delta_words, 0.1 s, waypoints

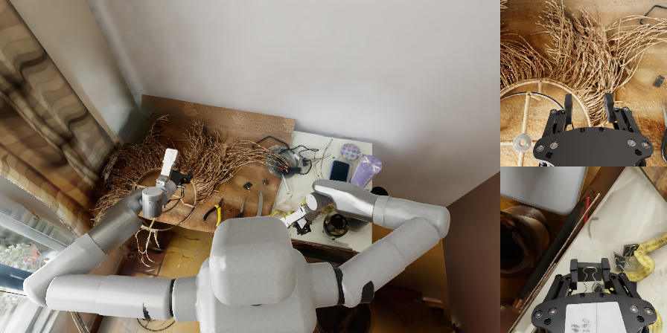R 190 1165 385, -19 98 -9, -43 1 90, 28. L -259 986 547, 16 62 77, 98 0 -21, 39. Camera 1224, 0 86 50, 100 0 0

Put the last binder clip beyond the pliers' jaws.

R left 16 down 1 away 12 ccw 1 close 28 L right 0 tipaway 0 open 1
